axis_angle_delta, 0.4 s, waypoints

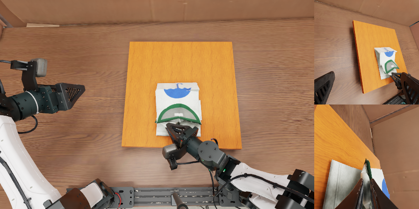R 224 14 136, 66 71 -23, 42 -10 90, 12. L 288 291 334, 57 -52 -64, -22 -84 49, 97. Camera 45 32 888, 33 3 -94, -2 -100 -4

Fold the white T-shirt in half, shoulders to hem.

right position: 0.6 0.4 2.7; rotation: 0.78 -0.62 -0.04 4.6; gripper: 0.0
left position: 0.0 0.0 0.0; rotation: -0.76 -0.60 -0.26 0.1; gripper: 9.8
